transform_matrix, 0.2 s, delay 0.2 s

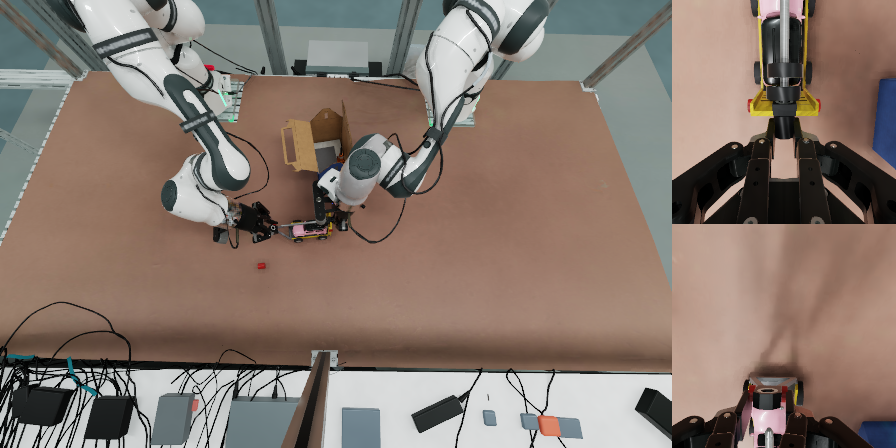R 572 -183 84, -6 47 -88, -99 -14 -1, 32. L 544 30 105, 0 -17 -99, -99 -13 2, 20. Camera 839 28 932, -32 0 -95, -2 100 1
right matrix: 0.122 -0.991 -0.058 0.572 -0.872 -0.135 0.470 -0.183 -0.474 -0.007 -0.881 0.084; gripper: 0.032
left matrix: 0.129 -0.992 0.005 0.544 -0.977 -0.128 -0.172 0.030 0.172 0.018 -0.985 0.105; gripper: 0.020

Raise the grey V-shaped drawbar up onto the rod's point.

right matrix: 0.118 -0.991 -0.067 0.571 -0.855 -0.135 0.500 -0.175 -0.505 -0.002 -0.863 0.088; gripper: 0.000
left gripper: 0.000
